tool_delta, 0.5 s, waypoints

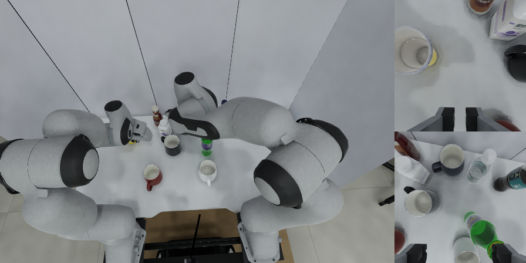R -39 820 559, 6 100 4, 97 -7 22, 62. L -334 958 545, 4 100 1, 99 -4 -16, 11. Camera 1105, -2 85 53, 100 2 0

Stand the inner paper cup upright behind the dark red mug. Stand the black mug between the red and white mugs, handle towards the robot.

R533446576501498493486 L542459501502498503501
